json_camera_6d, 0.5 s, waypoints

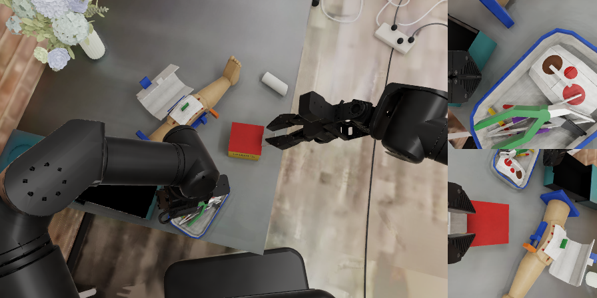R 129 -39 826, -63 14 76, 14 -95 29, 30. L -168 138 861, -46 14 88, 19 98 -5, 0. Camera 901, 0 -29 -96
{"right": {"position": [0.129, -0.039, 0.826], "rotation": [-0.760, -0.292, -0.581, 0.141, -0.946, 0.291], "gripper": 0.030}, "left": {"position": [-0.168, 0.138, 0.861], "rotation": [0.870, -0.142, 0.473, 0.190, 0.980, -0.055], "gripper": 0.000}}

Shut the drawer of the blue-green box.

{"right": {"position": [0.129, -0.039, 0.826], "rotation": [-0.760, -0.292, -0.581, 0.141, -0.946, 0.291], "gripper": 0.030}, "left": {"position": [-0.192, 0.132, 0.865], "rotation": [0.868, -0.144, 0.476, 0.195, 0.979, -0.059], "gripper": 0.000}}
